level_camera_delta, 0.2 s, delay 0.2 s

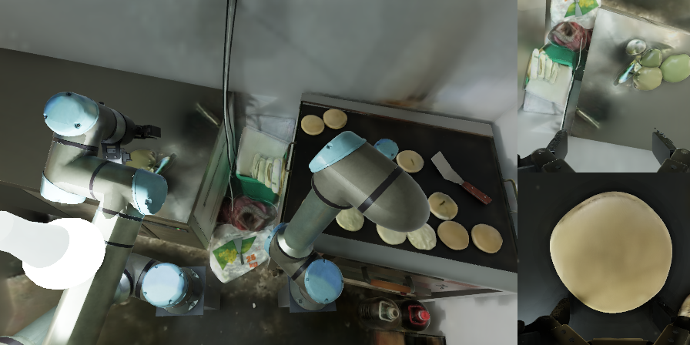R 438 1089 492, 0 100 0, 95 0 -30, 88. L -325 659 452, -2 88 47, -100 0 -5, 88. Camera 1094, 2 89 46, 100 -2 0

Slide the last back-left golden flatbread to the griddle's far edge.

R509500525500496500500
